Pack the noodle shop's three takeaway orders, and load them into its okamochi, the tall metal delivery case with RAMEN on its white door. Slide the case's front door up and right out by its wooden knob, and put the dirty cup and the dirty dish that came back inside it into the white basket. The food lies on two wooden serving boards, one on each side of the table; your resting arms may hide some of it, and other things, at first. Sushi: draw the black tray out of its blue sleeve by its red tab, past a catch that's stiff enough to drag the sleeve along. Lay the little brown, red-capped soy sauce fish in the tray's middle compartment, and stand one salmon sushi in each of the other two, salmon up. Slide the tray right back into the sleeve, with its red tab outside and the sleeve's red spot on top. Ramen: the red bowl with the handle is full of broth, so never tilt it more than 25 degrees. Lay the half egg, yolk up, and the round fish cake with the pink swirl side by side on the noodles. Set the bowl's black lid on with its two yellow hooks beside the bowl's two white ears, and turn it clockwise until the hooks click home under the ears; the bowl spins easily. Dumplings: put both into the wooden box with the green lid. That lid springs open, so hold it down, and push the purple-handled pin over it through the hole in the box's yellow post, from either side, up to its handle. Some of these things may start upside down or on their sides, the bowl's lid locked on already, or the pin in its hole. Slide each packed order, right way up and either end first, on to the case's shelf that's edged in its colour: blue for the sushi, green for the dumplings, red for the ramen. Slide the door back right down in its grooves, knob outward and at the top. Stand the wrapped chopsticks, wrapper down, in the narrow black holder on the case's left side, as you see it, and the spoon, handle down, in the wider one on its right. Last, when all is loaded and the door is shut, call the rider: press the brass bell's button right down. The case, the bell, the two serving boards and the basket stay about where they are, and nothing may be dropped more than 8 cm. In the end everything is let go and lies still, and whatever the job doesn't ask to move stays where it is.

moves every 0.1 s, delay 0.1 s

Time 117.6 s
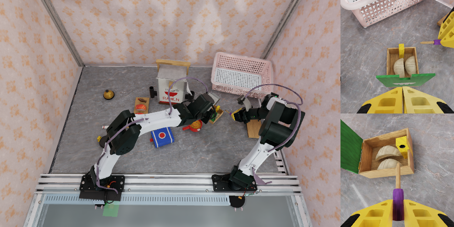C560 R585720373432566533565534568010 L550701371555564555571499430000

L499502500
L500506501
L501510501500500499500
L500522503500500500500
L498532504499500501500
L503531510498500503500
L509523516498500503500
L518512521
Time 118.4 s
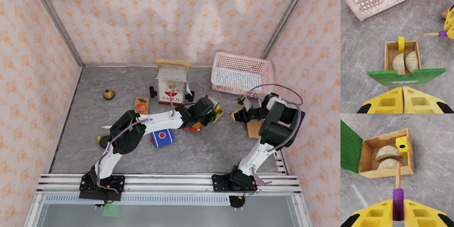C560 R585720373432566533565534568010 L552712372553566554571501430000

L520502526501500498500
L517505524
L514515521500501499500
L511525516
L508528512
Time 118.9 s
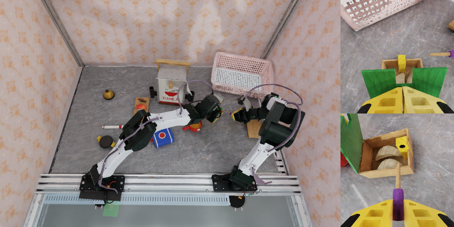C560 R585720373432566533565534568010 L561716381554563556572501430000

L506518508499501499500
L504512506
L503508504500501497500
L502511503499501497500
L500515502
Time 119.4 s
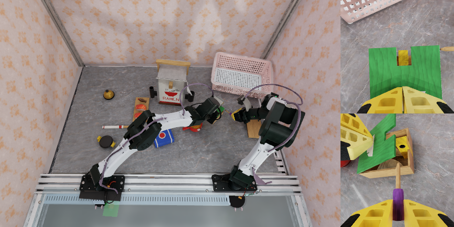C560 R585720373432566533565534568010 L562722382554562556572501430000

L498520500
L496522499497501501500
L495523498497501502500
L494525497496501502500
L493526496496501503500
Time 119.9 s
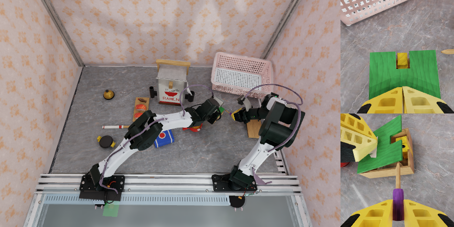C560 R585720373432566533565534568010 L563723382555561557572500430000

L493525496496501503500
L493523496496501503500
L494521497496501503500
L494520497496501503500
L494519497496501503500
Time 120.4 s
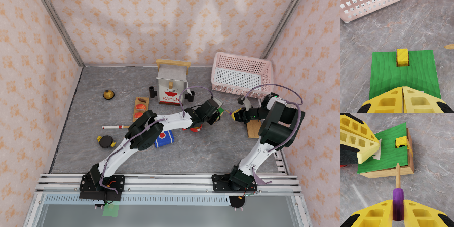C560 R585720373432566533565534568010 L562725382555561557572500430000

L494519497496501503500
L494517497496501503500
L494514498496501503500
L494514497496501503500
L494514497497501503500
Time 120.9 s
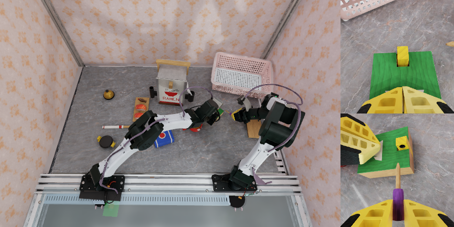C560 R585720373432566533565534568010 L562726382556561556571500430000

L494514497497500503500
L494514497497500504500
L493514497497500505500
L493514496497500505500
L493514496497500505500
L493514497497500505500
L494512497497500504500
L494512497497500504500
L494512497497500504500
L494512497497500504500
L494512497497500504500
L494512497497500504500
L494512497497500504500
L494512497497500504500
L494512497497500504500
L494512497497500504500
R499500501 L494512497497500504500
R499500503 L494512497497500504500
R497501505 L495512497497500504500
R495502507501500500500 L494512497497500504500
R494503509 L494512497497500504500
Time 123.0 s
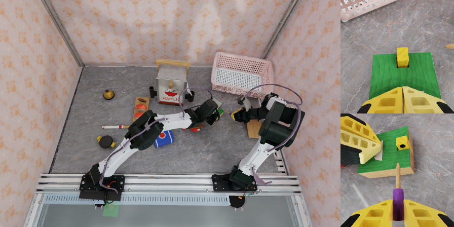C560 R584721373431566532565535568010 L563726382556560556571499430000

R495505511 L494512497497500504500
R495507512 L494512497497500504500
R495509511 L494512497497500504500
R497506510 L494512497497500504500
R497505509503501499500 L494512497497500504500
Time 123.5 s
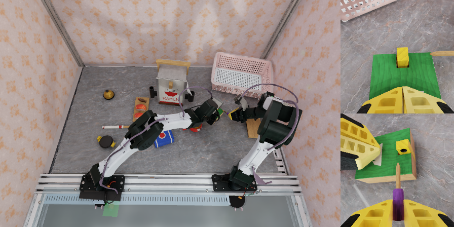C560 R581723375431566531564536568010 L563726382556560556571499430000

R497504510503501499500 L494512497497500504500
R496505509 L494512497497500504500
R496504510 L494512497497500504500
R497504509 L494512497497500504500
R497503509 L494512497497500504500
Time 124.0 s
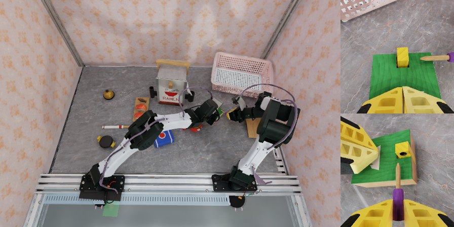C560 R579724376431566531565535568010 L563726382556560556571499430000

R498502508 L494512497497500504500
R499502507 L494512497497500504500
R501501506 L494512497497500504500
R501501506 L494512497497500504500
R501501506 L494512497497500504500
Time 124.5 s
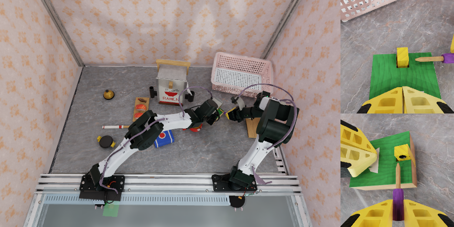C560 R579725377431566531565535567010 L563726382557560556571499430000

R501501506 L494512497497500504500
R500501505 L494512497497500504500
R500500503 L494512497497500504500
L494512497497500504500
L494512497497500504500
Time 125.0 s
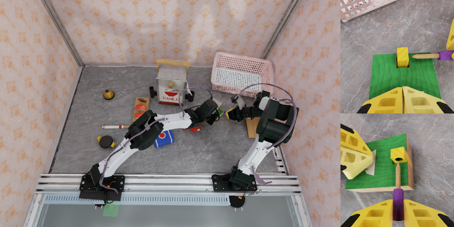C560 R579725378432566533565534568010 L563726383557560556571499430000

L494512497497500504500
L494512497497500504500
L494512497497500504500
R499499501 L494512497497500504500
R499499502 L494512497497500504500
R498499503 L494512497497500504500
R498499504 L494512497497500504500
R498498505 L494512497497500504500
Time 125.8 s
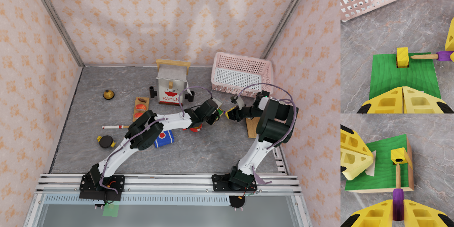C560 R578725378432566533565534568010 L563726383557560556571499430000

R498498505 L494512497497500504500
R498498506 L494512497497500504500
R498498506 L494512497497500504500
R498498506 L494512497497500504500
R498498505 L494512497497500504500
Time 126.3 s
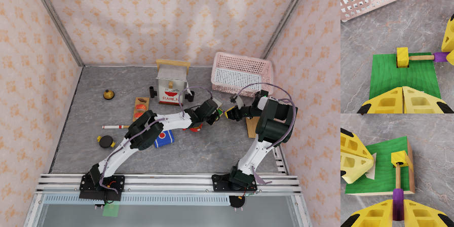C560 R578725379432566533566534567010 L563726383557560556571499430000

R499498504 L494512497497500504500
R500498503 L494512497497500504500
R500498503 L494512497497500504500
R500498503 L494512497497500504500
R500498503 L494512497497500504500
R500498503 L494512497497500504500
R500498503 L494512497497500504500
R500498502 L494512497497500504500
R500498501 L494512497497500504500
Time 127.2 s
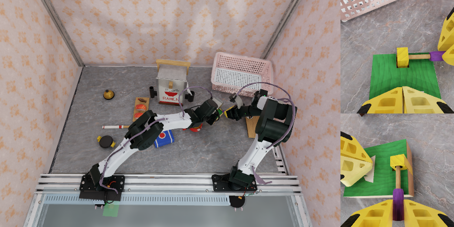C560 R577725380432566533565534568010 L563726383557560556571499430000

L494512497497500504500
L494512497497500504500
L494512497498500504500
L494512497498500504500
R500499502 L494512497497500504500
R499499504 L494512497497500504500
R496499506 L494512497497500504500
R494499508 L494512497498500504500
R493499509 L494512497498500504500
R493499509 L494512497497500504500
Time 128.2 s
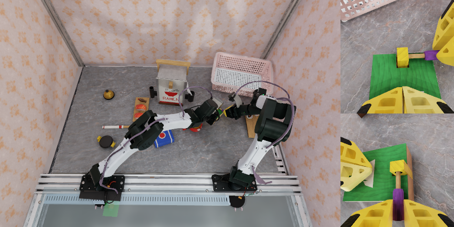C560 R576725382432566532565534568010 L563726383557560556571499430000

R493499509 L494512497497500504500
R493499508 L494512497498500504500
R492499508 L494512497498500504500
R492499508 L494512497497500504500
R493500507 L494512497497500504500
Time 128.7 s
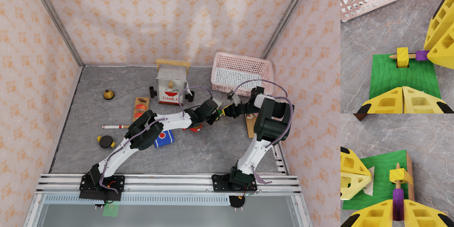C560 R574725383433567532566535566010 L563726383557560556571499430000

R493500506 L494512497497500504500
R494500506503498500500 L494512497498500504500
R494500505503498501500 L494512497498500504500
R495500505502498501500 L494512497498500504500
R495500504 L494512497497500504500
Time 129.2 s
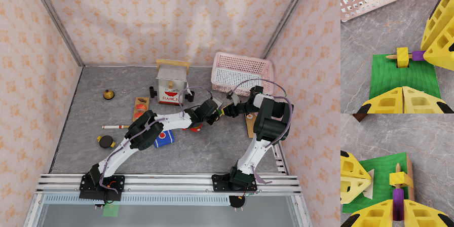C560 R574725384433567532566535566010 L563726383557560556571499430000

R496500504 L494512497497500504500
R497500502 L494512497498500504500
R497500502 L494512497498500504500
R498500501 L494512497498500504500
L494512497498500504500
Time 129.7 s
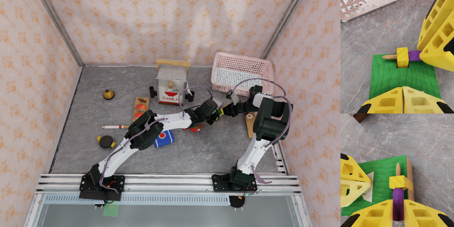C560 R573725384433567532566535567010 L563726383557560556571499430000

L494512497498500504500
L494512497498500504500
L494512497498500504500
R499500500501500500519 L494512497497500504500
R499500500501500500519 L494512497497500504500
R500500499500500500512 L494512496497500504500
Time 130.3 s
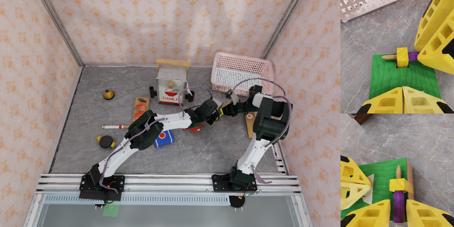C560 R571724385431565532564534569028 L563726383557560556571499430000

R505501496 L494512497497500504500
R507501496498502499500 L494512497497500504500
R506502496498502499500 L494512497498500504500
R507497492497501499500 L494512496498500504500
R509493488496501500500 L494512497497500504500
R512483487496501500500 L493508495497500505500
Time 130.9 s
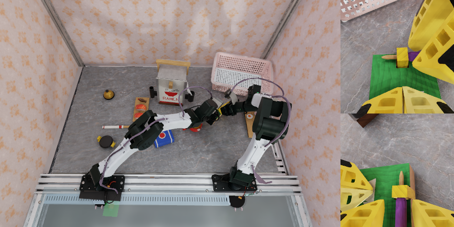C560 R572724385431565532564534569028 L563726383557560556571499430000

R513473487497500500500 L491504494496500507500
R513466493500500499500 L492492494496500507500
R514461498504500498500 L492480494496500506500
R509467498504500498500 L494470495497500505500
R504475497503499498500 L496460496499500502500
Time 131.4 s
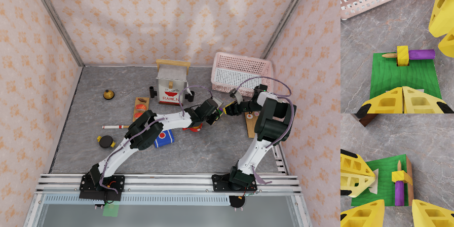C560 R577719383432565532565536567028 L562726382555563555571499429000

R501482497 L498460497
R501484497 L499460498
R501484498 L502460499502500498500
R501484499 L502460500503500497500
R502486500 L503460500503500496500
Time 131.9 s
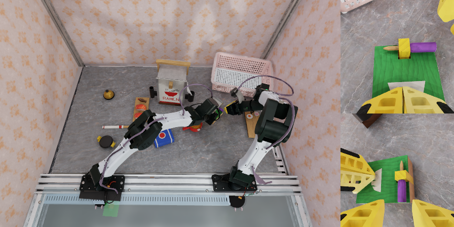C560 R577717383431565532565536567028 L560726381552567553571501429000

R502490500 L504460501503499496500
R501496499 L505460502504499495500
L508462503505500494500
R495501495500498500540 L511463505506500492500
R490500491502495500540 L513464507506500490500
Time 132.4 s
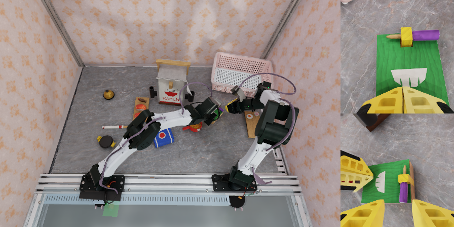C560 R577714383432565532565534568047 L558725380548571551571502429000

R479498481503490500540 L511465506507501489534
R469497471504487501526 L506471505507502489534
R468499470502487501516 L504480503506503491520
R463499468502486502500 L493494496504505494500
R462499468503485502500 L484503492503506496500
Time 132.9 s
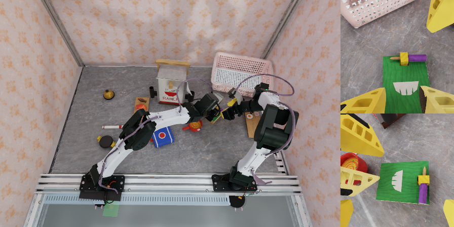C560 R570711376430565529557527578092 L558713380555564554570500428033

R459499464502484503500 L476507488502507497500
R469499473501488503500 L486501495503505496500
R470499473501489503500 L484497494504506495500
R469499471501488503500 L479497490504507495500
R462499465502486503500 L468503483503508497500
